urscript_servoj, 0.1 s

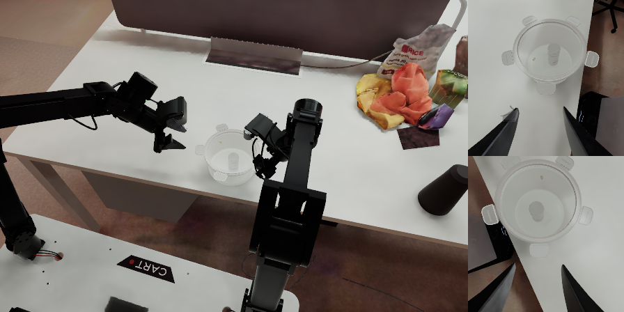R joints 2 96 79 -57 -25 -62, 360 -231 137, 22 42 -88, 91 -42 3, 58. L joints -30 103 79 -30 24 32, 367 16 133, 25 -62 -74, -93 -36 -1, 58. Camera -138 -290 832, 56 17 -81, 29 -96 0
servoj([0.0420, 1.6673, 1.3742, -1.0015, -0.4337, -1.0776]) # right
rq_move(86) # right
servoj([-0.5198, 1.7980, 1.3856, -0.5250, 0.4126, 0.5576]) # left
rq_move(86) # left

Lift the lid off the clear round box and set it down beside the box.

servoj([0.0610, 1.7383, 1.4729, -1.1178, -0.4152, -1.1340]) # right
rq_move(93) # right
servoj([-0.5375, 1.8768, 1.5162, -0.6536, 0.4336, 0.6290]) # left
rq_move(88) # left
